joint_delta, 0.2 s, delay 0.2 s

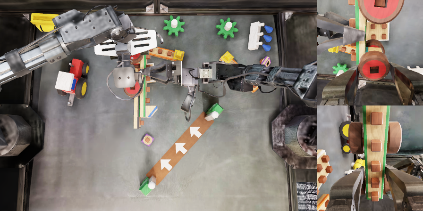R joints -32 23 34 -39 -59 -70, 178 35 133, 0 100 -8, -2 8 100, 31. L joints 29 16 -10 0 79 112, 228 66 165, 3 -7 -100, -10 99 -7, 51. Camera -6 -8 861, 12 1 -99, 0 -100 -1

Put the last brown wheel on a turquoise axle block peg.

R504508500503501511469 L501504498500501499459
